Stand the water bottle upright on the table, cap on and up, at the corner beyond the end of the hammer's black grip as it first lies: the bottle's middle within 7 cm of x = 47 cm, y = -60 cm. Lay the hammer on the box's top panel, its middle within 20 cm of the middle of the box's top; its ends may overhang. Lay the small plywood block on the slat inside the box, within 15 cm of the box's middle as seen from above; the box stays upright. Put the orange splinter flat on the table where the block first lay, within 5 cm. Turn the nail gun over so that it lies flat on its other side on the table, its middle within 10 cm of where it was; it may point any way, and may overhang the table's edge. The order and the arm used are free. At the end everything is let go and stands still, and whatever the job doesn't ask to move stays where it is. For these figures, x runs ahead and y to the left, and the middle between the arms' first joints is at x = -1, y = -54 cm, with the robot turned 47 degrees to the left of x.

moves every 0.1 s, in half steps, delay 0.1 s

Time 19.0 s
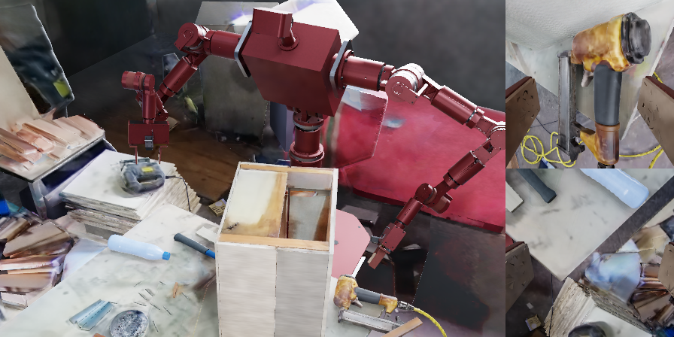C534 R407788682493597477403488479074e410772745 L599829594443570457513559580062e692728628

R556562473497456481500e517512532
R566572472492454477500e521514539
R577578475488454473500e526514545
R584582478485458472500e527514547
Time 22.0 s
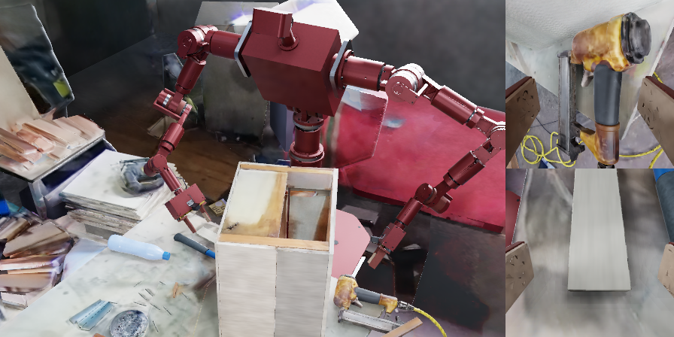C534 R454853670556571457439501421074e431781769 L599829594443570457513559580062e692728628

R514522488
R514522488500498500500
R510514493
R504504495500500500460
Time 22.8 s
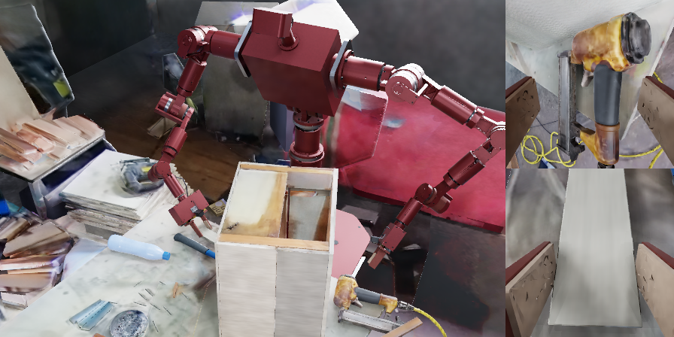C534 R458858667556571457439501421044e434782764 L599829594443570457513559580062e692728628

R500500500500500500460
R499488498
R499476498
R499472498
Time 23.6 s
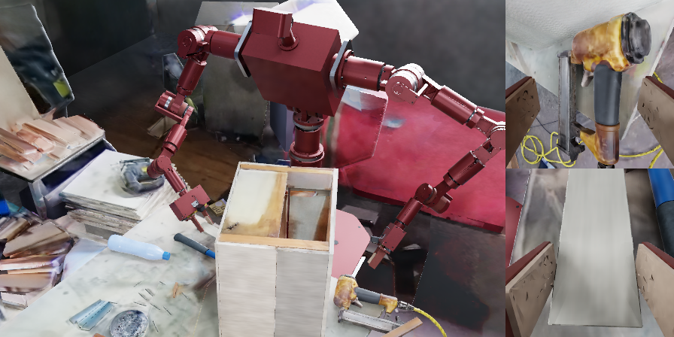C534 R459850666557569456439499421044e433782766 L599829594443570457513559580062e692728628

R499478498
R497446481496508497490 L491460487505502493500
R496412466491518496490 L481418474510504485500
R495402460488520495490 L480402463515502485500
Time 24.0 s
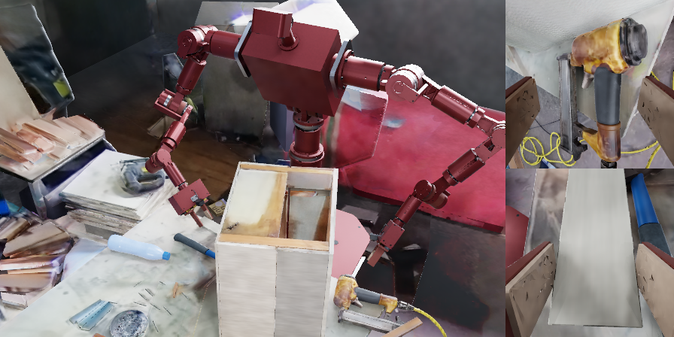C534 R459840663556568452436499424044e432781768 L598824593446574460518556581062e693725627

R492404459489518492490 L480402463515502485500
R491402457487518493490 L479396461516502483504
R493402456488520495490 L477392465516502483500
R493402456490520494490 L481398490526504481500e441706560
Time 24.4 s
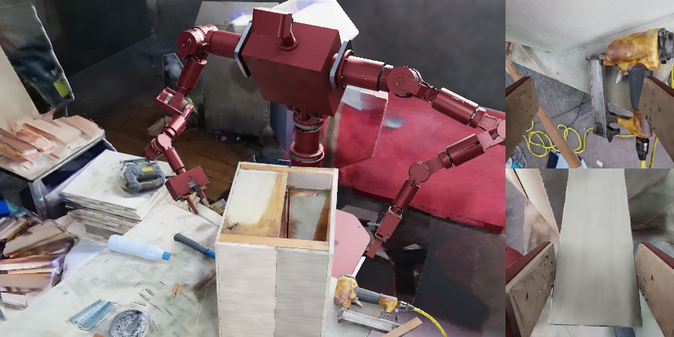C534 R457819654551561439425497434044e433781769 L594805582454581464525551582065e691721622

R493402456487520493490 L485390501533506480500e411674499
R494402458487520493490 L483386507535510481500e395600434
R494402458490520494490 L473380487525512482500e392526385
R493400456488518495490 L472388468512508485505
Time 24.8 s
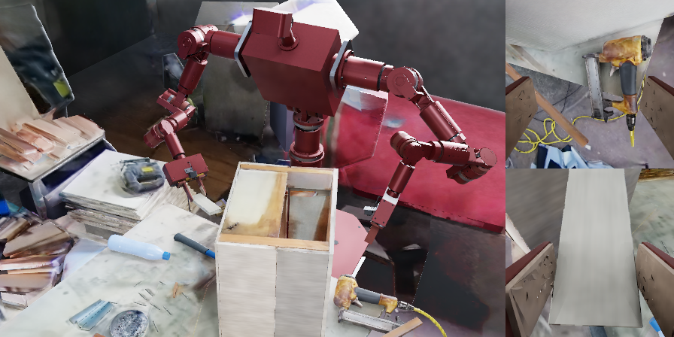C534 R455798646543553427415497447044e435781766 L591785580466592480535532588065e677743618

R492400455487518493490 L474398464510506485505
R493400456487520493490 L475398466512506485500
R495398455488520495490 L475396466511506483500
R493398456488520495490 L475398466509506484500
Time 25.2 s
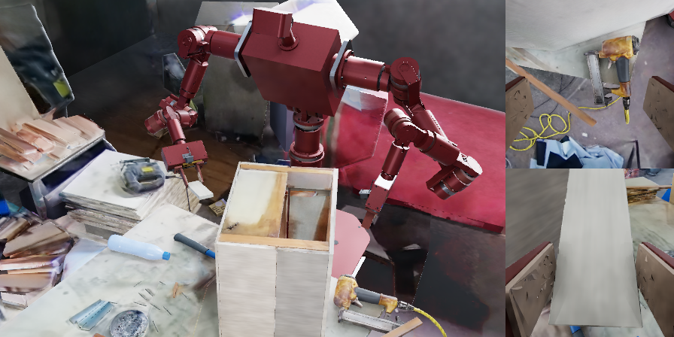C534 R454777637534545417408497460044e438783757 L586764573477597491542518589070e657735596

R493398456488520495490 L476398467512506485500
R495400455487520493490 L477398469512506485505
R494398454487520493490 L477398469511508483505
R496440475494510497490 L486440482506504490500
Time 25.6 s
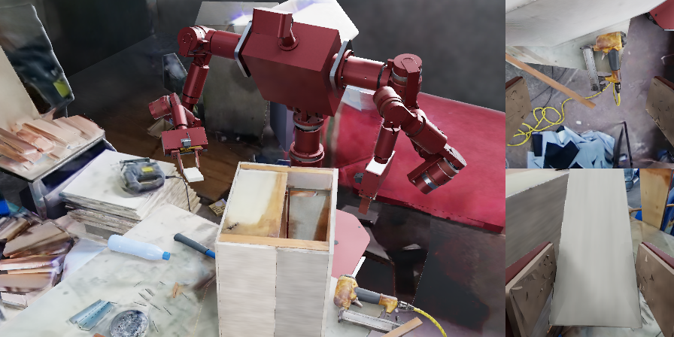C534 R452756627523536410403499475044e442783743 L582743566490599502546503589073e640720584

R499482494 L493480495
hold
hold
hold
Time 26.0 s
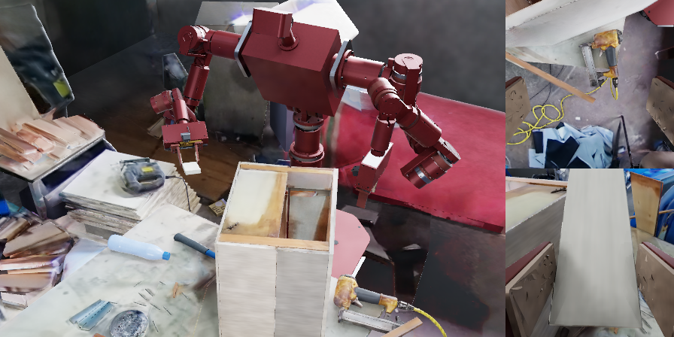C534 R453751625521534408403500477044e444782736 L580738565492600503548501588074e633713581

L483496507500504500500e486492496
L433478524501512497500e447464490
L377454549501522493500e396426487
L341436575498526488500e356390497
L332426598490526481500e336364523
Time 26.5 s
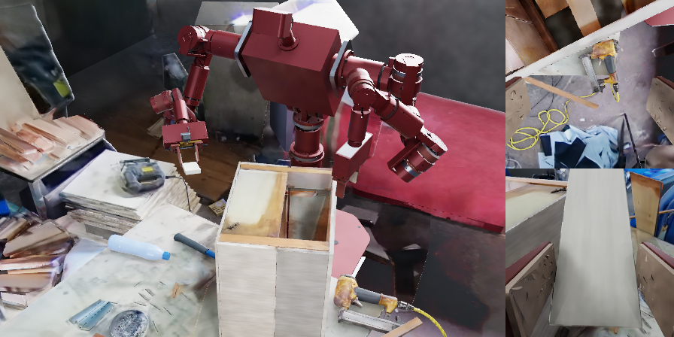C534 R453751625521534408403500477044e444782736 L563732572497600505557498582074e619703581

L344426612483522477500e334350554
L369434612478512475500e350356580
L398448599473504478500e374376596
L429464576475502484500e409408589
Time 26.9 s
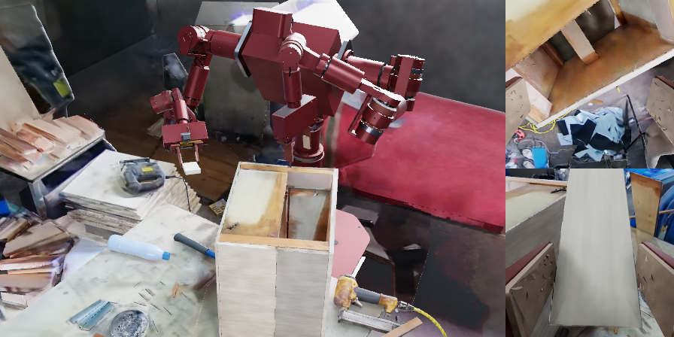C534 R453751625521534408403500477044e444782736 L533719595514599492566497575074e588676591

L460480544484500491500e448446559
L485492515492500498500e481480524
L497498504
hold
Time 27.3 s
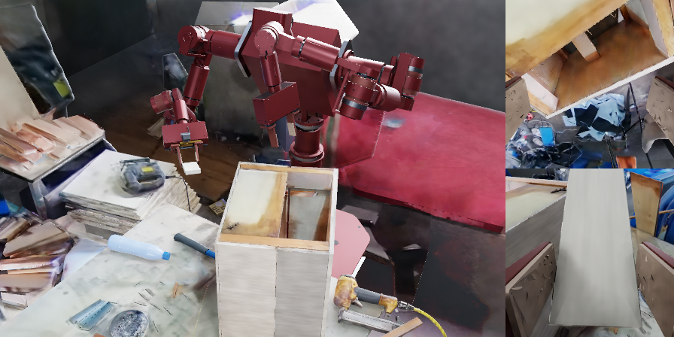C534 R453751625521534408403500477044e444782736 L525715603520597483566500575074e577664602

hold
hold
R519500488502494499490e512498485
R572502462504478498490e545490444
R646492438504456495490e580476403
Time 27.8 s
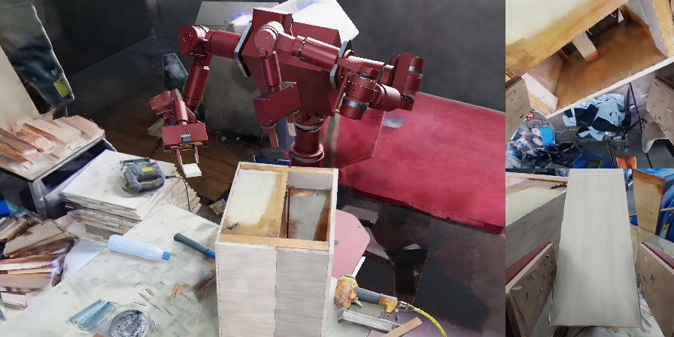C534 R455752623524535410403500474044e447781733 L525715603520596483566500575074e577664602

R712472438503436494490e603456382
R740450461498426496490e610440387
R722442491493432499490e598438412
R649454507494456501490e564456450
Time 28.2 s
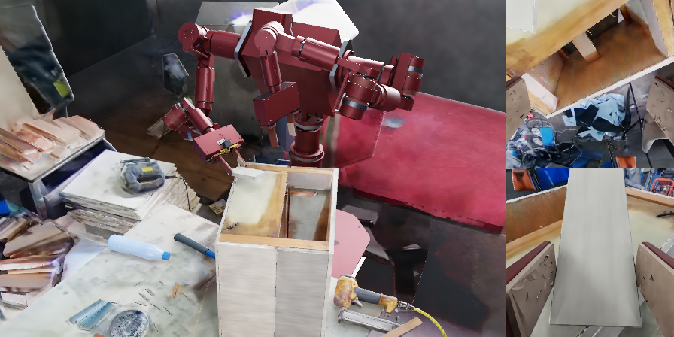C534 R497746613562535430425502434044e465773713 L525715603520596483566500575074e577664602

R560478507497482499490e525482480
R512492501
hold
hold
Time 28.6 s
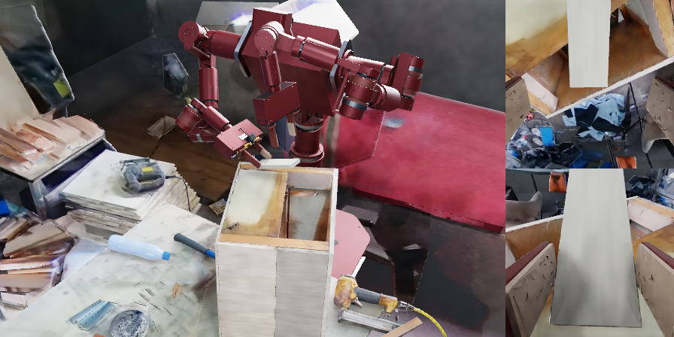C534 R512742614572534439436500423044e472768707 L525715603520596483566500575074e577665601

hold
L503512496
L504524495
Re475506500 L504526495
Re468508499 L504528495
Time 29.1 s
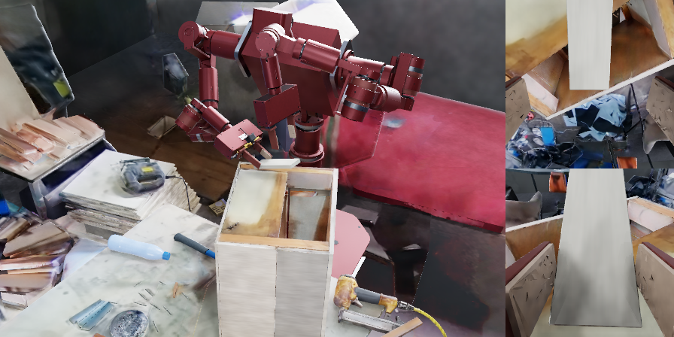C534 R511741614572533439435500424044e472768707 L526718602519596482566501575074e578666600

L504528495
L506528494
L505524497
Re472506499 L505526497
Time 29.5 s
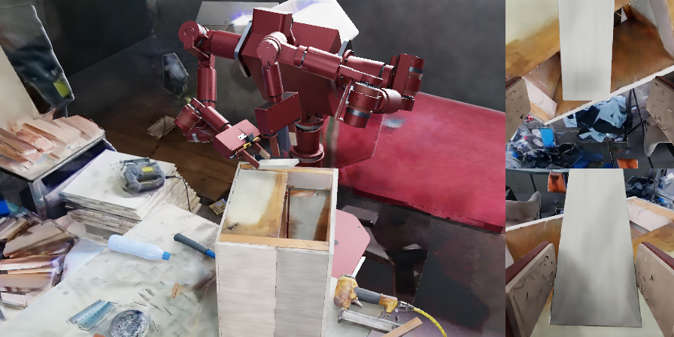C534 R511741614572534439435500424044e469769707 L526723601519596482566501575074e579669598

Re472506499 L504528495
L504528495
L504528495
L506528494
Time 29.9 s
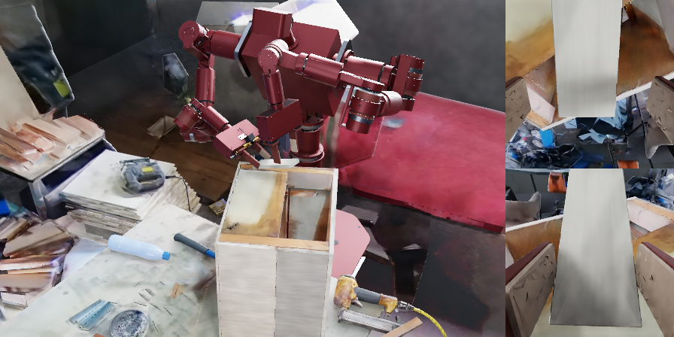C534 R511741614572533439435500424044e466769706 L527729600519596482566501575074e580672596

L506528494
L505526497
L502514499500500500460
Re488502499 L502504499500500500460
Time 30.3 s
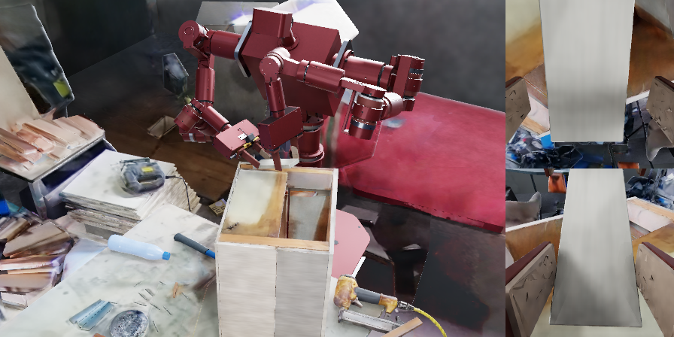C534 R511741614572533439435500424044e466770706 L528734600519596482566501575062e581675594

Re488502499 L502500499500500500460
L500500500502500499460
L500502500502500499460
L500502500500500500460
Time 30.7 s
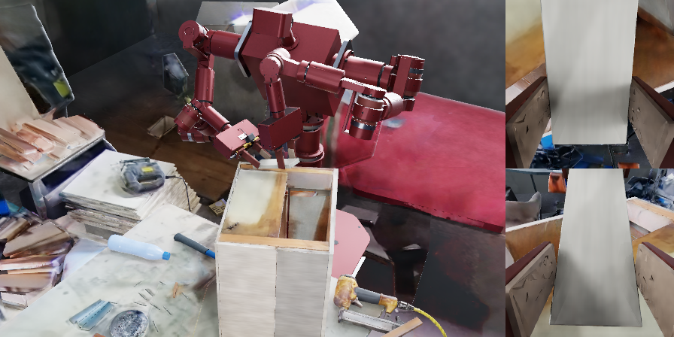C534 R511741614572533439435500424044e465770706 L528734599519597482566501575045e581675594

R500502500500500500519
R500500500500500500519
R500500500500500500512
hold
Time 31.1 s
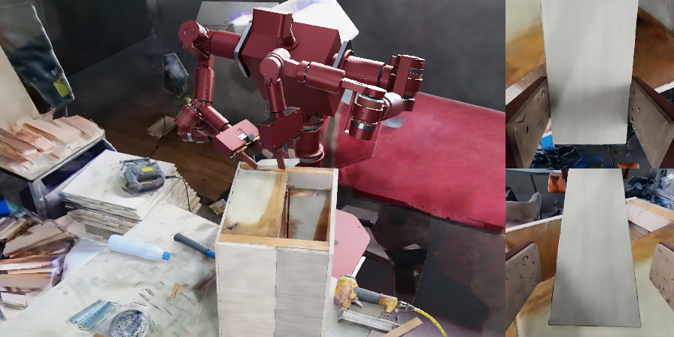C534 R511741614572533439435500424064e464770706 L528734599519597482566501575045e581675594

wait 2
L504492498
L506486494
L506484494
L506484494
L506486494
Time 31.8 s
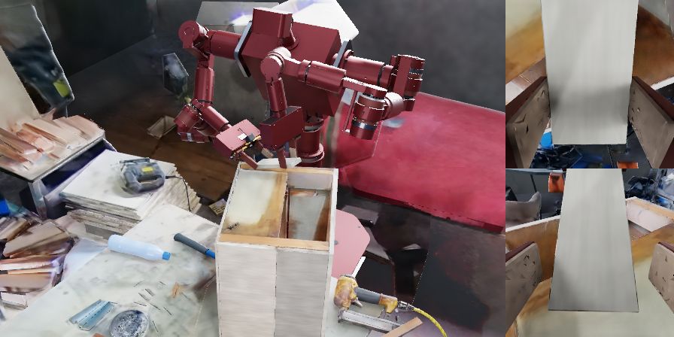C534 R511741614572533439435500424063e464770706 L529733599520596482565500576045e582675594

L504488495
L504488495
L503490496
L503490496
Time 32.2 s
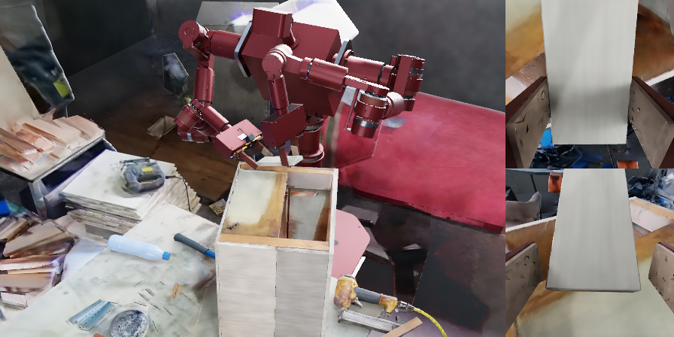C534 R511741614572533439435500424063e464770706 L531730598520596482565500576045e583673594

L504492498
L504492498
L503492496
L503494496
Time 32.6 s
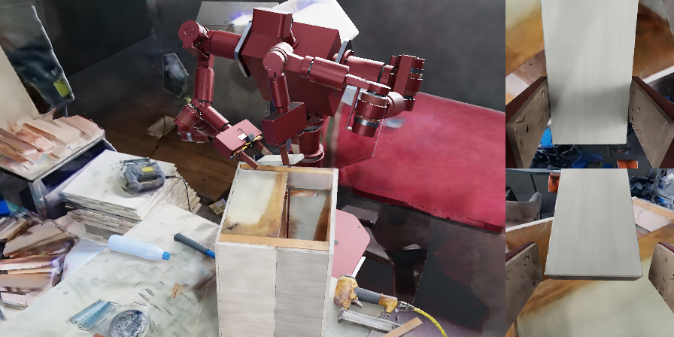C534 R511741614572533439435500424063e464770706 L531729597520596482565500576045e584673594

L502494499
L502494499
L501494497
L502494499
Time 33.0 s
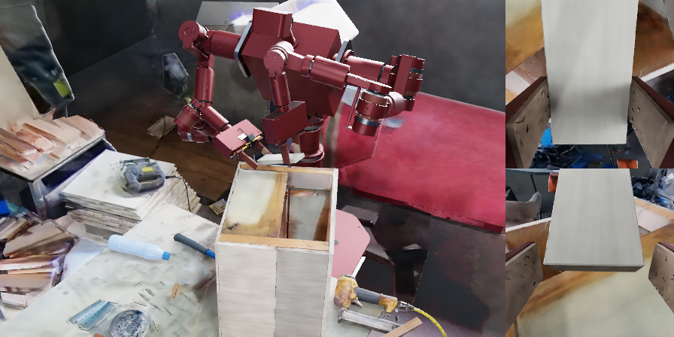C534 R511741614572533439435500424063e464770706 L532727597520596482565500576045e584672593

L502496499
L501496497
Re490502498 L501494497
Re490502498 L502494499
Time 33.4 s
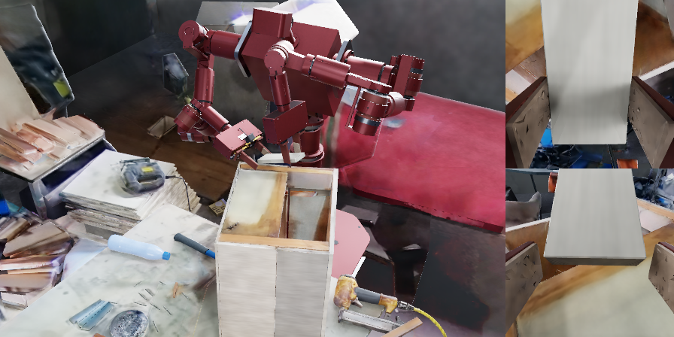C534 R511741614572533439435500424063e464770706 L532727597520596482566500576045e584672593

L502494499
L504494498
L502496499
hold
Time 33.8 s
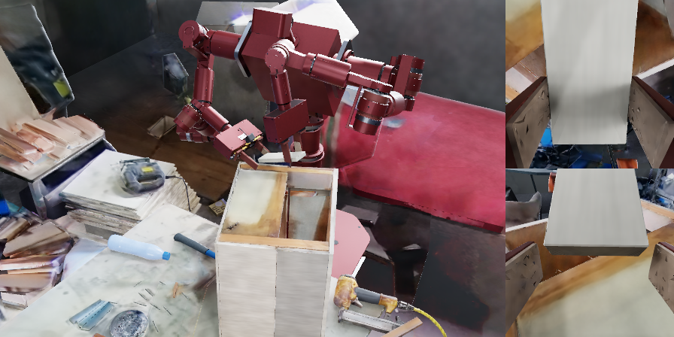C534 R511741614572533439435500424063e463770706 L532726596520596482565501576045e585671593

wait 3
L516508487499490498490e509502495
L554534458496466493490e534510480
L598562432493442488490e561520465
L626578431493430483490e576528460
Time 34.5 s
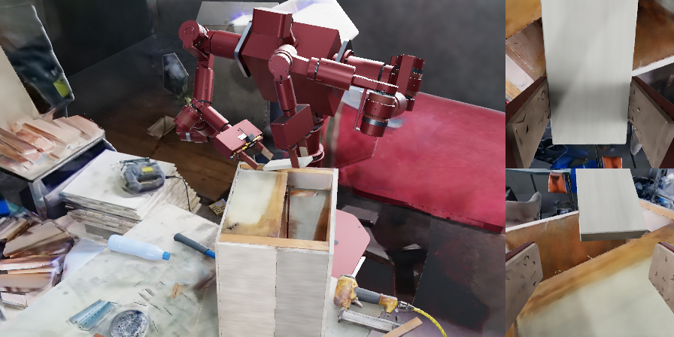C534 R511741614572533439435500424063e463770706 L540730590525595484551501586045e590672591

L623574446494436480490e571530467
L586552470497458486490e548522479
L536522490500484496490e522508491
L506504499
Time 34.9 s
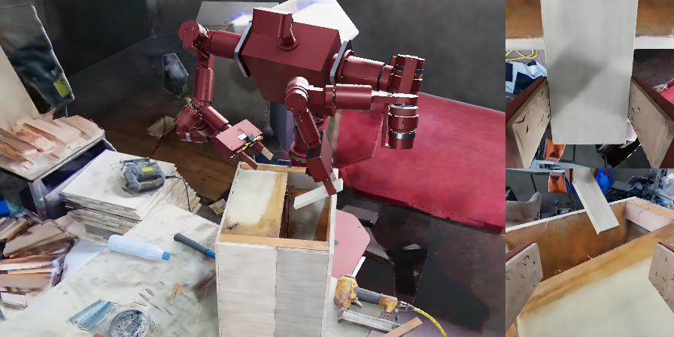C534 R511741614572533439435500424063e463770706 L561742581540591493516501599045e602677585

hold
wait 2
L496512500499500498490
L489522501
L486526503500500496490
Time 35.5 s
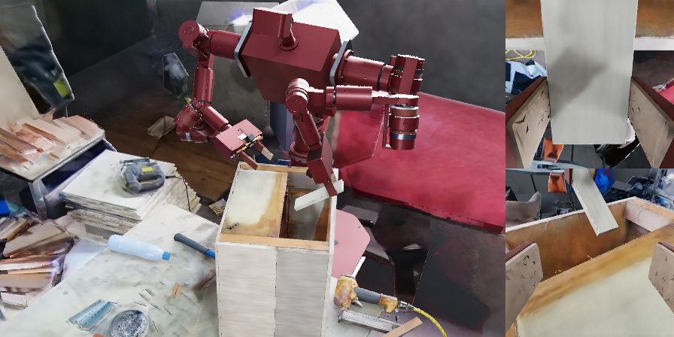C534 R511741614572533439435500424063e463770706 L560744581540591493515500599045e601677585

L488526502
L488526502498500496490
L488524502
L489518501501500497490
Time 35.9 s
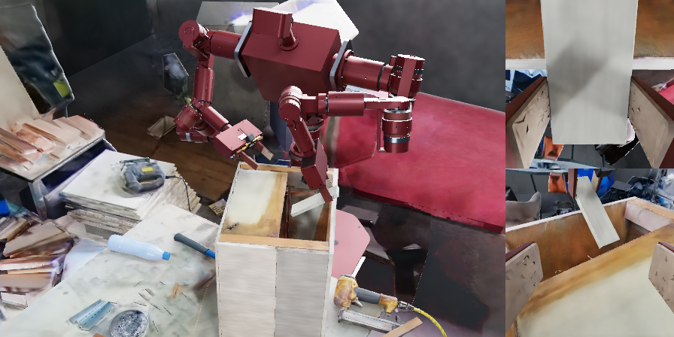C534 R511741614572533439435500424063e463770706 L558749582543590493515501599045e597680585

L488518502
L483520502501500502490
L481522503
L481522503
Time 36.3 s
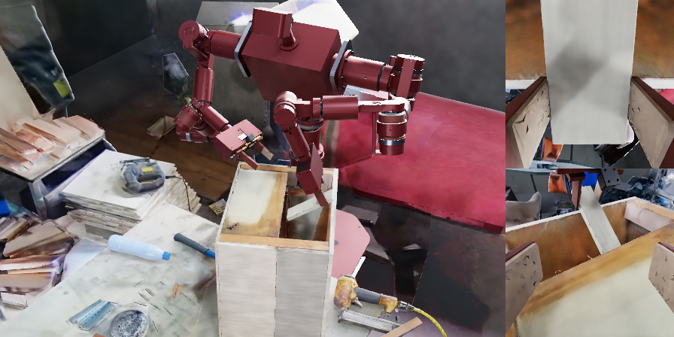C534 R511741614572533439435500424063e463770706 L555753582543590493515500599045e594682586

L480522504499500503490
L481522503
L488516502
L488516502501502506490
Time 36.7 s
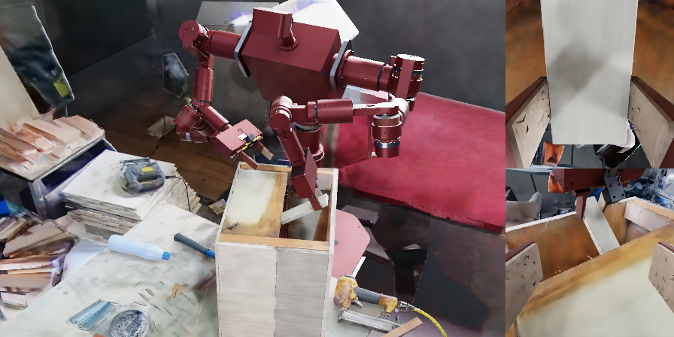C534 R511741614572533439435500424063e463770706 L551757583541591493515501599045e591685587

L483520502502502512490
L483524502503500514490
L484524504502500512490
L488520502503500510490
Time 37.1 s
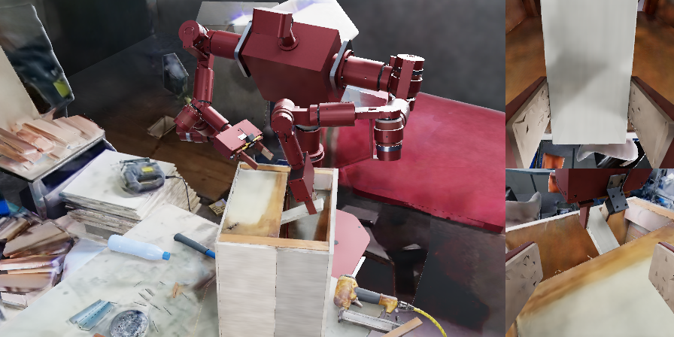C534 R511741614572533439435500424063e463770706 L548761583535593494516501599045e593687586

L492522502502500517490
L494526501504498525490
L497524499503498523490
L497526499503500523490
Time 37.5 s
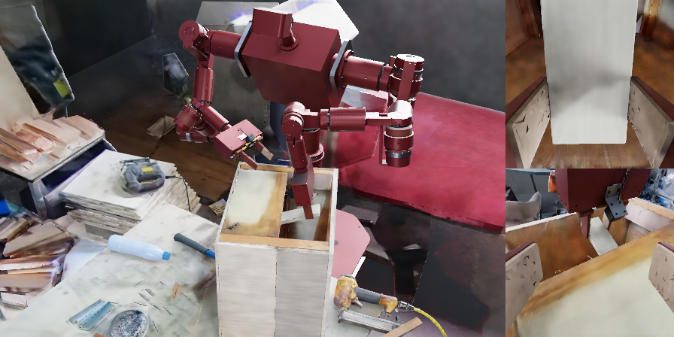C534 R511741614572533439435500424063e463770706 L545766583521598496515501599045e601691583

L496528500505500527490
L497524499503500523490
L497524499502500517490
L496528502502500512490
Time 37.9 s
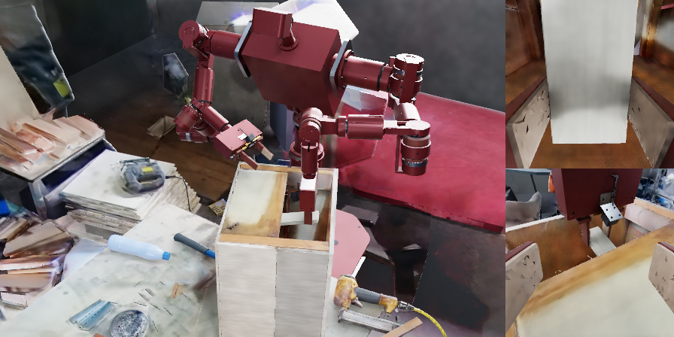C534 R511741614572533439435500424063e463770706 L544772583504600498516501599045e612696580

L496530502503500510490
L496530500503500510490
L496528500502500512490
L498520501500500509490
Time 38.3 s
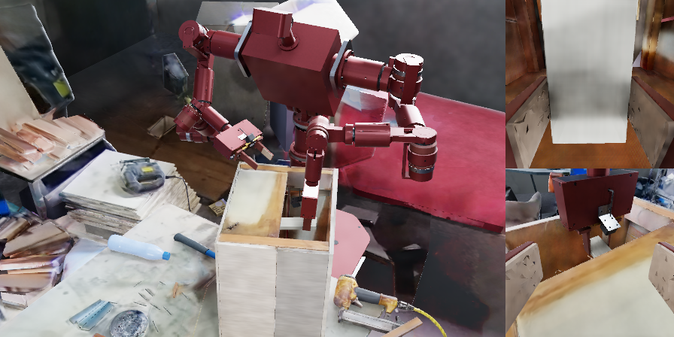C534 R511741614572533439435500424063e463770706 L544777583497600500515501599045e617701580

L498522501500498504490
L496526500502500504490
L496530500
L496530502500500504490
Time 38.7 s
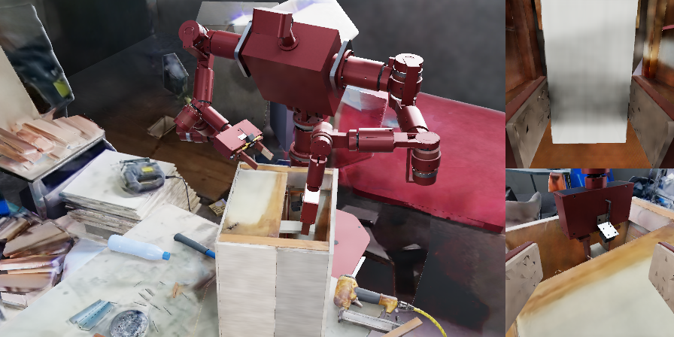C534 R511741614572533439435500424063e463770706 L542782584491600501515501599045e620705580

L496528502
L498528501
L496530502502500504490
L496526502
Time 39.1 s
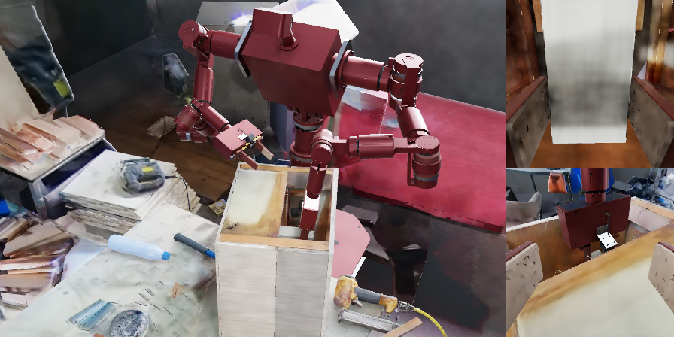C534 R511741614572533439435500424063e463770706 L542788584489599501515501599045e621709580

L498526501501500502490
L496528500500500504490
L496530500
L496530502501500502490
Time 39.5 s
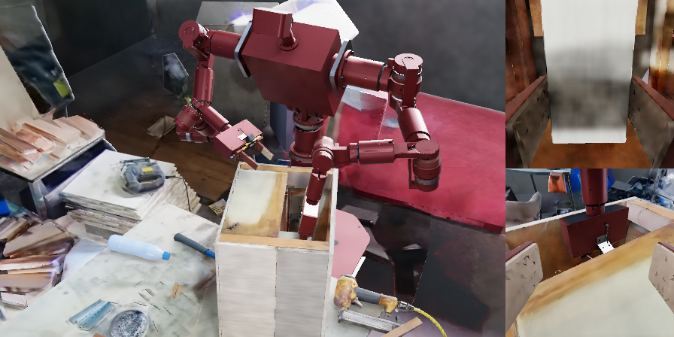C534 R511741614572533439435500424063e463770706 L541793584486599501515501599045e621712581

L496528502502500504490
L496528502
L496530502499500503490
L498526501
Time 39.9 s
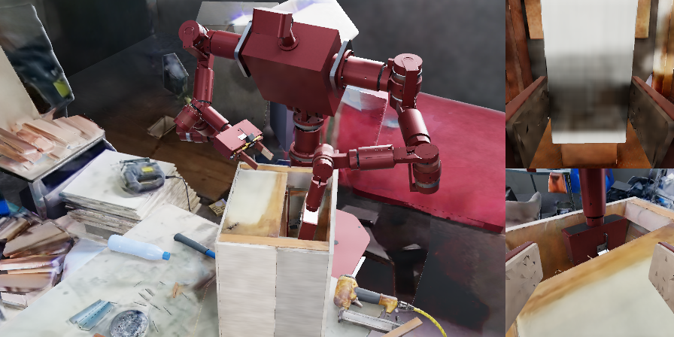C534 R511741614572533439435500424063e463770706 L540799584484599502515500599045e622715581

L498514501501500502520
L498504501501500502520
L500502500500500500513
hold
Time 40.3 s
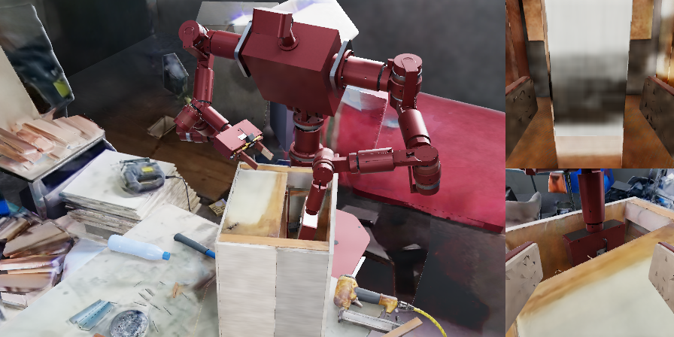C534 R511741614572533439435500424063e463770706 L539802584483598502515501599065e622717582

hold
hold
L511454499499500494500
L519410497498500488500
L519390492497500486500
